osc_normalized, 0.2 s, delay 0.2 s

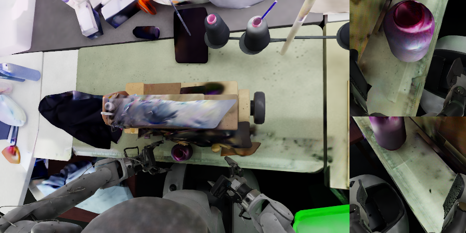R 155 -102 100, 51 75 -41, 83 -56 0, 109. L 189 103 81, 27 -79 -55, -95 -32 -1, 107. Camera 305 -196 947, 5 30 -95, 2 -95 -30

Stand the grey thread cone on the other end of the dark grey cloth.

[0.000, 0.000, 0.000, 0.000, 0.000, 0.000, -0.81, 0.020, -0.062, -0.046, 0.002, -0.001, -0.003, -0.80]
